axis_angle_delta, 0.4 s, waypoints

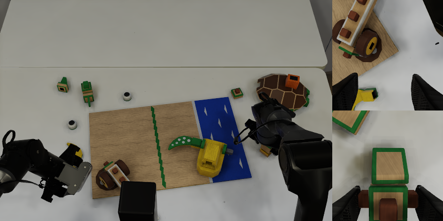R 389 -299 37, 14 -22 -97, -67 -74 7, 53. L 199 222 133, 19 -29 -94, -88 38 -29, 55. Camera -239 -34 1082, 58 3 -82, 6 -100 0

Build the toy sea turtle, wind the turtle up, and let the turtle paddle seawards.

right position: 0.3 0.8 0.1; rotation: 0.83 -0.55 0.07 4.0; gripper: 1.3
left position: 0.0 0.0 0.0; gripper: 5.6
